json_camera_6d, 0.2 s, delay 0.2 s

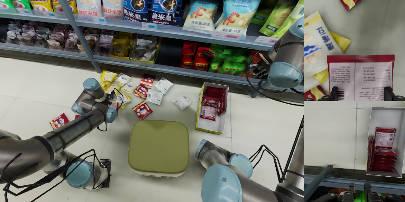R 489 -122 697, 20 24 95, -97 -10 24, 18. L -295 56 1047, 6 47 88, 1 88 -47, 70. Camera 1003, -2 -46 -89
{"right": {"position": [0.489, -0.122, 0.697], "rotation": [-0.156, 0.964, -0.214, -0.966, -0.104, 0.235], "gripper": 0.018}, "left": {"position": [-0.295, 0.056, 1.047], "rotation": [0.998, -0.039, -0.047, 0.012, 0.883, -0.469], "gripper": 0.070}}

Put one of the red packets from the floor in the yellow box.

{"right": {"position": [0.489, -0.122, 0.697], "rotation": [-0.156, 0.965, -0.212, -0.966, -0.104, 0.237], "gripper": 0.019}, "left": {"position": [-0.257, 0.032, 1.047], "rotation": [0.993, 0.063, -0.100, -0.102, 0.880, -0.463], "gripper": 0.050}}
